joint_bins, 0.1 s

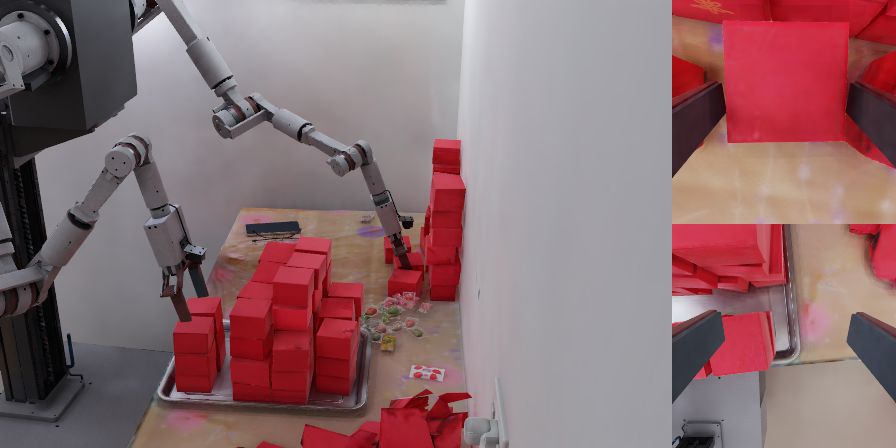R joints 113 -72 -81 -117 21 127 2, 389 -407 208, 25 1 -97, -3 -100 -2, 78. L joints -127 -101 130 -46 1 70 -57, 713 182 33, 33 8 -94, 27 -96 1, 77. Camera 886 -1699 990, -17 90 -41, 98 18 0

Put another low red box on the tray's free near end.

128 128 128 128 128 128 128 255 128 128 128 129 128 127 128 232
